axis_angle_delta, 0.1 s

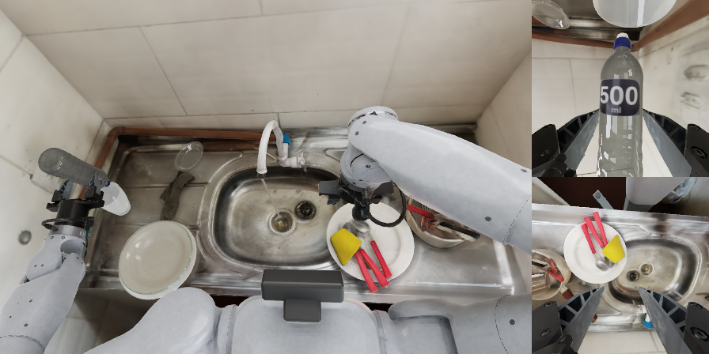R 272 -100 245, 5 6 -100, -2 100 6, 49. L 366 583 233, 100 8 -1, -8 100 -2, 60. Camera 1 -2 882, 47 12 -88, 4 -99 -11

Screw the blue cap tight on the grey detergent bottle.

right position: 0.0 -0.1 0.0; rotation: -0.82 -0.44 -0.36 0.3; gripper: 5.0
left position: -0.3 1.3 -0.2; rotation: 0.36 -0.51 0.78 2.8; gripper: 2.0
